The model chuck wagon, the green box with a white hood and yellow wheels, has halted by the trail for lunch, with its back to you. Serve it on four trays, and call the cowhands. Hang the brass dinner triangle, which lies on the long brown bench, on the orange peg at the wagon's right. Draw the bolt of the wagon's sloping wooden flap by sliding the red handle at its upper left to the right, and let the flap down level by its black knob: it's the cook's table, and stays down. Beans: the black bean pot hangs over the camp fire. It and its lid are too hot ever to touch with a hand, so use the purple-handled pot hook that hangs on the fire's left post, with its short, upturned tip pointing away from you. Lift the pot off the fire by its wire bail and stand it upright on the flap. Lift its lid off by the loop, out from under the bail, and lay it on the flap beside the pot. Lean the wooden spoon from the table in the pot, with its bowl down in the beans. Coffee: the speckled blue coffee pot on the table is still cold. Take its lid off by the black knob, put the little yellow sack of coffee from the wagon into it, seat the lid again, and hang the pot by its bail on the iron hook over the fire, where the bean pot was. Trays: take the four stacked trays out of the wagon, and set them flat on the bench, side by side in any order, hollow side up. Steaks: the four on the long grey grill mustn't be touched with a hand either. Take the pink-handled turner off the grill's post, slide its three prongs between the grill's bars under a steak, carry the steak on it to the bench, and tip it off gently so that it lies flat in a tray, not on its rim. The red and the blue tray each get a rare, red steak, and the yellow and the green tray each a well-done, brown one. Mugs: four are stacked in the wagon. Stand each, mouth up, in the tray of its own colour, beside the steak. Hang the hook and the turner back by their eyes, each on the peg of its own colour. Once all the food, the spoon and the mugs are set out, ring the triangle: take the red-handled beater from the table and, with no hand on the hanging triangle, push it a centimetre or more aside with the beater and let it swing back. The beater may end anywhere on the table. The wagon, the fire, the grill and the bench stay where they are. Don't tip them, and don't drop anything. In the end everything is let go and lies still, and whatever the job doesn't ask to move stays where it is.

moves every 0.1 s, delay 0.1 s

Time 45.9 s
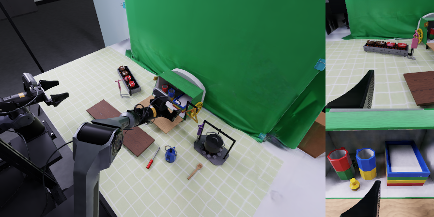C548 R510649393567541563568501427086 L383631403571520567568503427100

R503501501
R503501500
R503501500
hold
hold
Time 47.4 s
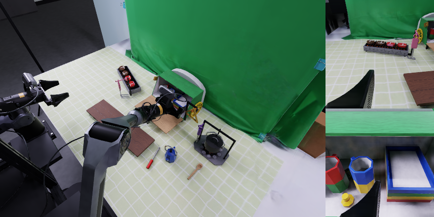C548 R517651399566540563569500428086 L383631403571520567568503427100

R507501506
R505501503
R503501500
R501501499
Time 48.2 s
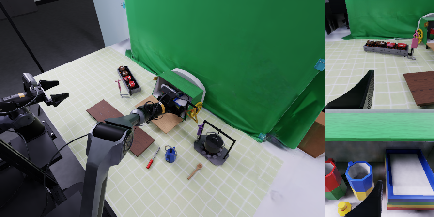C548 R519652400566541563569499428078 L383631403571520567568503427100

hold
hold
hold
R499498500501500500486
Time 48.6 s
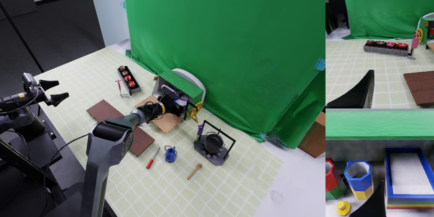C548 R519652400567541562568500427075 L383631403571520567568503427100

R499499500500500500486
R499499500500500500492
R500499500500500500492
R500499500500500500492
R500494500
R500488500
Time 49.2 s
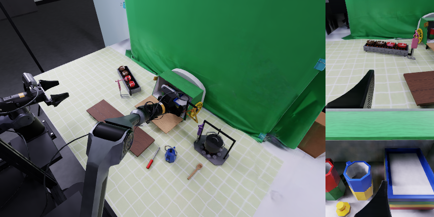C548 R519652400567541562568500427069 L383631403571520567568503427100

R500489500
R499490501
R499492502
R499493502
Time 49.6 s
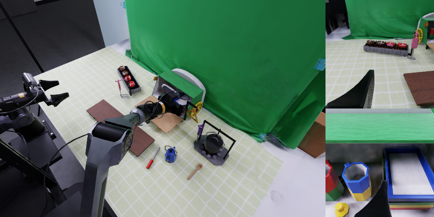C548 R520651400567542561568499426069 L383631403571520567568503427100

R499493502
R498493502
R498494502
R499496501
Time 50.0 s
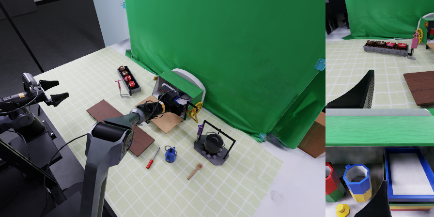C548 R520650400567541561568499426069 L383631403571520567568503427100

hold
hold
hold
hold
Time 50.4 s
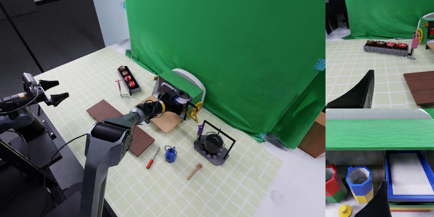C548 R519649400567541562568500427069 L383631403571520567568503427100

R489501490
R478501480
R470502472
R476501478
R476501477
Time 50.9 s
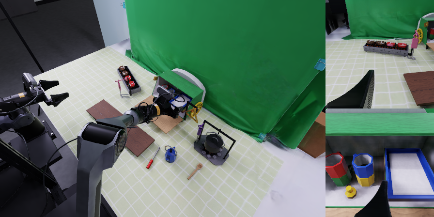C548 R513649394566542562569500427069 L383631403571520567568503427100

R475500473
R472501468
R478500476
R477501476
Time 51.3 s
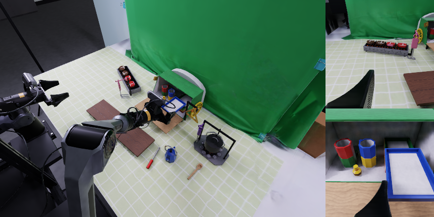C548 R504649386566542562569500427069 L383631403571520567568503427100

R475502474
R472503469501500499490
R478503476
R479504476501499499490
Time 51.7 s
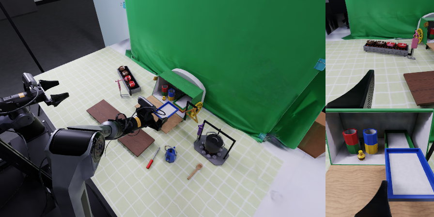C548 R495649378566542563569500428069 L383631403571520567568503427100

R476505473
R472507469500498499490
R479506476
R479506475500499500490
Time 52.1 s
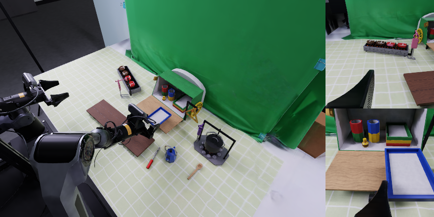C548 R486650370564542564571499429069 L383631403571520567568503427100

R477506472501499499490
R473507468501499499490
R480506474
R481506473501500500490
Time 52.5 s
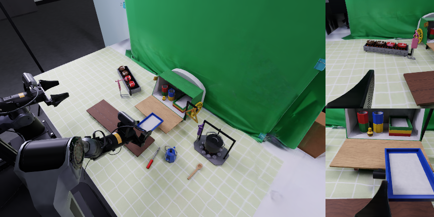C548 R477652362562542566573499432069 L383631403571520567568503427100

R479507471501500500490
R476508468501499500490
R482506473
R488510479
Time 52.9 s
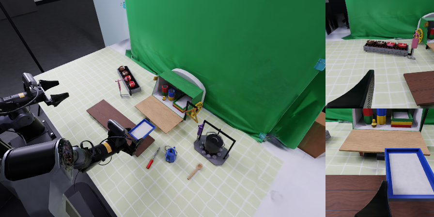C548 R468654354560542568575500434069 L383631403571520567568503427100

R493513484
R495516486500501499490
R499513489
R502513492
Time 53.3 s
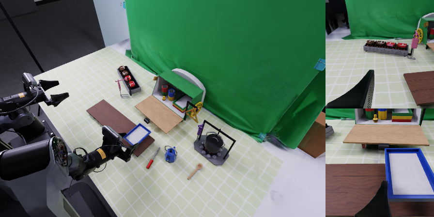C548 R464656350559542569575502434069 L383631403571520567568503427100

R504512494
R504513495
R504513496
R504512497
